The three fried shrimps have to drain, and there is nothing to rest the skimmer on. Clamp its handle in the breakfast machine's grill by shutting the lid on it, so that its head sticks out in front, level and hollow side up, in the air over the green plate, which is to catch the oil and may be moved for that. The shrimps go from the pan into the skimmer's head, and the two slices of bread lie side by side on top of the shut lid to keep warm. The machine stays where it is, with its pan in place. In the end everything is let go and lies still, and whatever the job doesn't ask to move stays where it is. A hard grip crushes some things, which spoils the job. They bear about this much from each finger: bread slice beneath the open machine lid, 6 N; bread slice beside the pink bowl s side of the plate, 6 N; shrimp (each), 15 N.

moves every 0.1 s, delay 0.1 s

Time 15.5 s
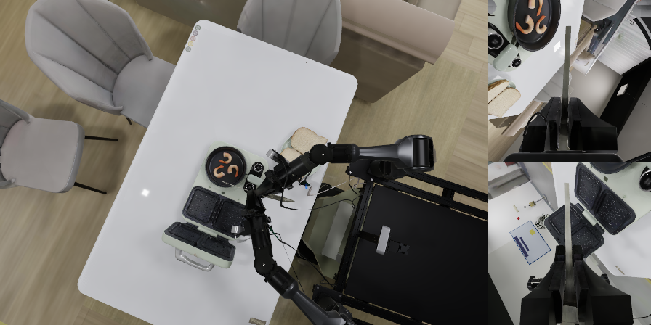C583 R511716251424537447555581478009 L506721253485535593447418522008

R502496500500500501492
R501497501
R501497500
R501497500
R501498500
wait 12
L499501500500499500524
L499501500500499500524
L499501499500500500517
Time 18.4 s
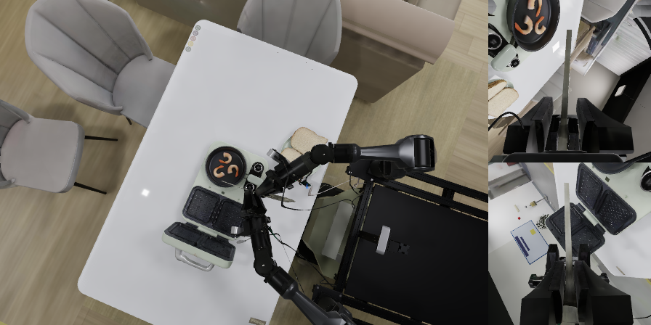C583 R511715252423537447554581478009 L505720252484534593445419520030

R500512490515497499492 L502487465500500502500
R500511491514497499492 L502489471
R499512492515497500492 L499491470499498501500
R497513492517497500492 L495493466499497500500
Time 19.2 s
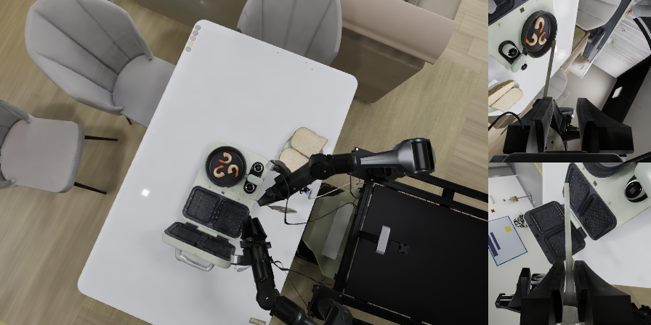C583 R514722244431554452559581506009 L504713231479534592447417518030

R492510496518499502492 L495498462499495499500
R492510495519498503492 L497500460499494498500
R493509496518498503492 L498501463500494497500
R493509495518498504492 L497503462499493497500
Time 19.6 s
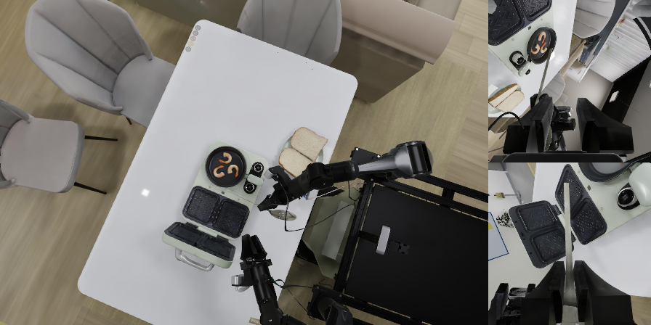C583 R514727240435563459560577523009 L503710218473534590447417516030

R492509495519498504492 L497505461499493497500
R491507495518498505492 L496506463499493497500
R490507495519497505492 L491509463500493496500
R490507495519496505492 L485512463500492495500
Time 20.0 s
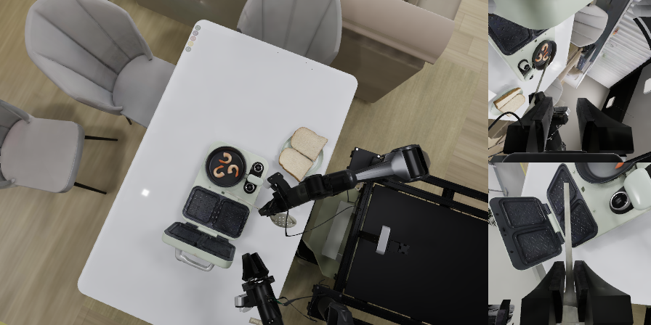C583 R515732237438571467561570538009 L503709205466535587446417512030

R489504495518496506492 L483513466500493495500
R489504495519496506492 L476515470500494496491
R488505494519496507492 L469517473500495496491
R488504494518495507492 L467519477500495496495
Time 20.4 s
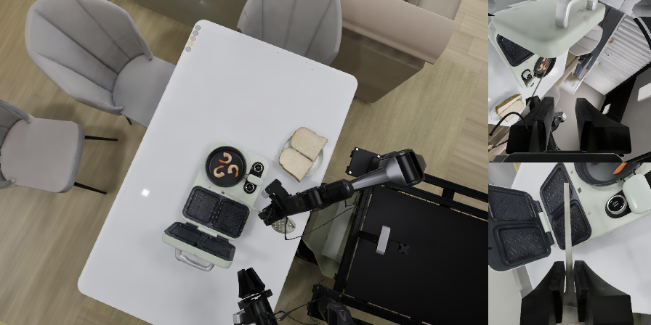C583 R515737234441578477560561552009 L499711194460536584444418509024

R488505493519495507492 L462522481501495495494
R487505493520494507492 L459523484502496496494
R487503493518494507492 L460522486502497496500
R487504494519494507492 L460523487502497496494
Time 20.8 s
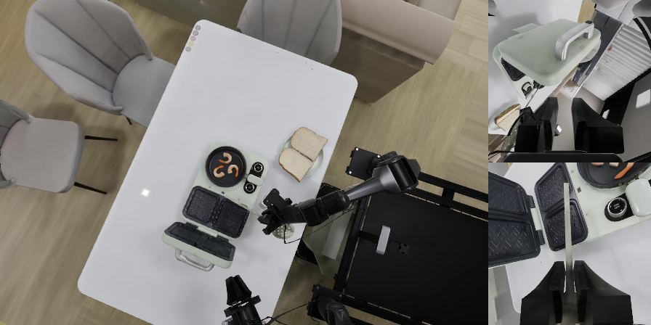C583 R515741231443581487558551563009 L490715188457538582442419508017

R486506494520494507492 L459523487503497497494
R486504494519494507492 L463522488504497497500
R485506494520493506492 L462523488504497497500
R484508494521493506492 L462524489503497497500
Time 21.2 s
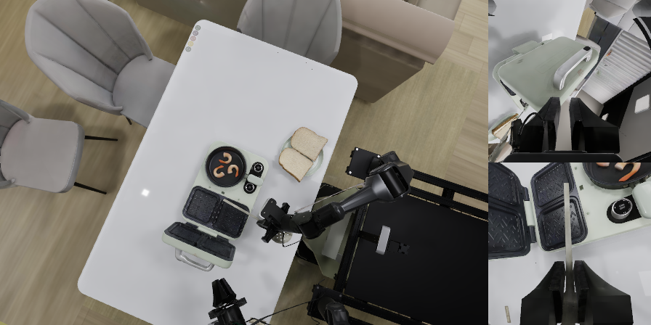C583 R514748227444583498554538575009 L477723183456539581441420506011

R484505496520493507492 L466522491503497498500
R483507496521493507492 L468520498503497498500
R482507497520493507492 L470516503503497499500
R482505498520493507492 L471513506503497499500
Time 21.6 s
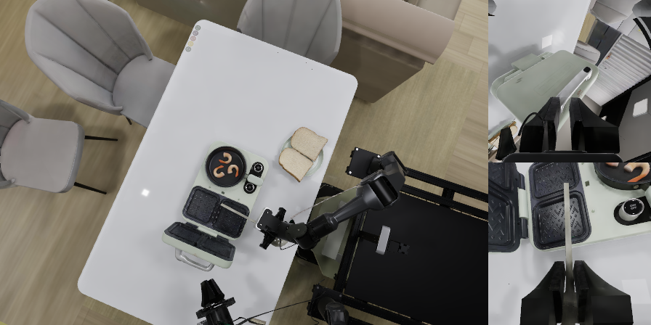C583 R512754224445583507551526582009 L469729181456539581439421505011

R484499501516494507492 L479509506503498499500
R485495502515495507492 L484506509
R485492503514495507492 L487503510
R485492503514495507492 L488502511
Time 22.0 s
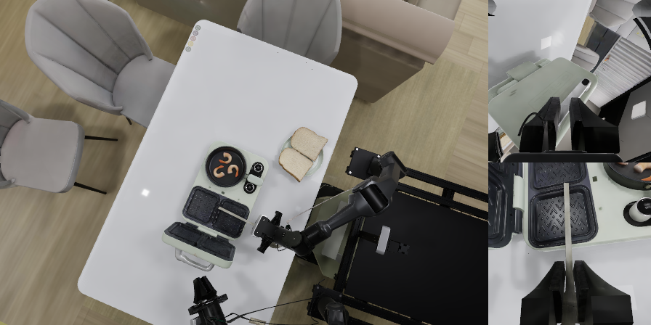C583 R510761221445582516547515587009 L462733182455539580439421504011

R486491504513495507492 L489501511
R487490505513495507492 L489501509
R487488505513495507492 L490501509503498499500
R486487505513495507492 L490500509503498499500
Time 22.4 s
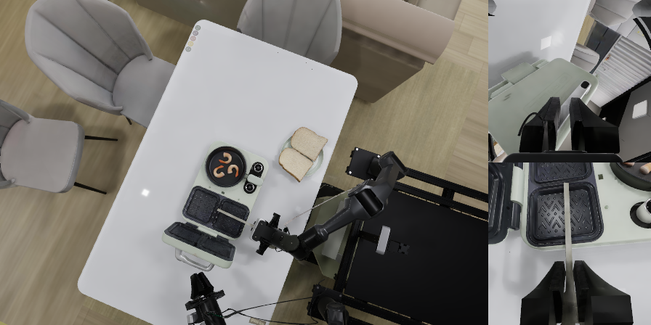C583 R509764220446582519545509589009 L459733185455539580439421504011

R487488505512496507492 L491500508502498499500
R488487506510496507492 L493499506
R489485507509497507492 L495499504
R490483508508497507492 L496500502
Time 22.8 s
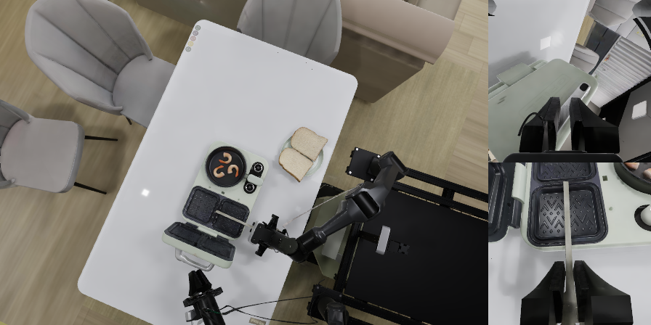C583 R508766219445581522544505590009 L458734187454539580439421504011

R490482508508497507492 L496500502
R490483508508497507492 L496500502
R491482508508497507492 L496499502
R491484508507497507492 L497499501
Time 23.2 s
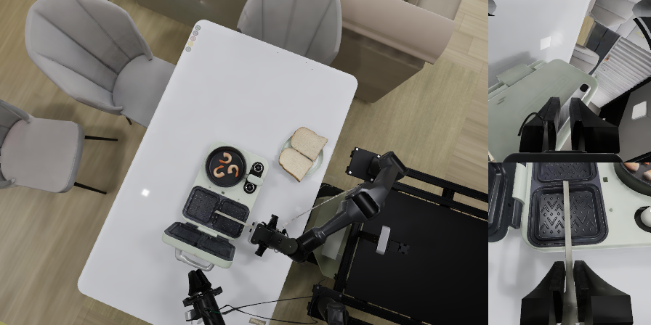C583 R508766219445580522543505590009 L458734187454539580439421504011

R493486507506498506492 L498499501
R495489505504498504492
R496491502502499503492
R498494501
